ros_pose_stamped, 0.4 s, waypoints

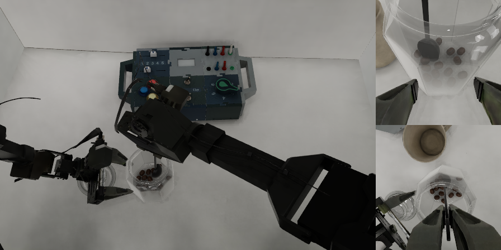R 295 70 184, 14 6 -99, -42 -90 -11, 2. L 271 148 56, 6 -80 -59, -100 -10 2, 66. Camera -4 -13 869, 47 1 -88, 3 -100 0
right_pose: {position: {x: 0.2953, y: 0.0701, z: 0.1844}, orientation: {x: -0.974, y: 0.216, z: -0.060, w: 0.043}}
right_gripper: {position: 0.0024}
left_pose: {position: {x: 0.2709, y: 0.1480, z: 0.0562}, orientation: {x: 0.665, y: -0.596, z: 0.326, w: 0.311}}
left_gripper: {position: 0.0655}

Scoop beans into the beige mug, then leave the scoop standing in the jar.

right_pose: {position: {x: 0.2892, y: 0.0910, z: 0.1778}, orientation: {x: -0.978, y: 0.166, z: -0.092, w: 0.088}}
right_gripper: {position: 0.0000}
left_pose: {position: {x: 0.2714, y: 0.1479, z: 0.0561}, orientation: {x: 0.665, y: -0.594, z: 0.326, w: 0.313}}
left_gripper: {position: 0.0663}
